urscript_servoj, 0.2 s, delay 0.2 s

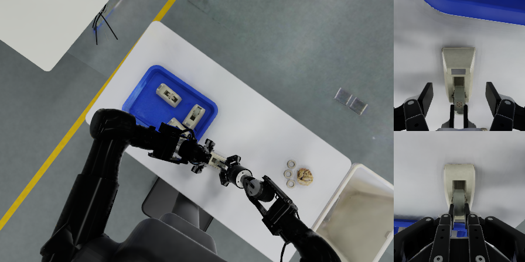R joints 66 -4 -29 65 57 -12 -17, 272 -5 81, -5 42 -90, -99 -13 0, 18. L joints -63 12 19 -81 119 -27 -6, 264 61 84, 4 -34 -94, 99 13 0, 71. Camera 306 148 1003, 3 2 -100, 56 -83 0
servoj([1.1554, -0.0625, -0.5080, 1.1392, 0.9991, -0.2072, -0.3042]) # right
rq_move(202) # right
servoj([-1.0986, 0.2117, 0.3257, -1.4109, 2.0708, -0.4760, -0.1032]) # left
rq_move(47) # left

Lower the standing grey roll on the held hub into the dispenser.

servoj([1.1289, -0.0709, -0.4644, 1.1334, 0.9521, -0.2305, -0.3216]) # right
rq_move(255) # right
servoj([-1.0862, 0.1781, 0.3218, -1.3799, 2.0660, -0.4797, -0.0970]) # left
rq_move(44) # left
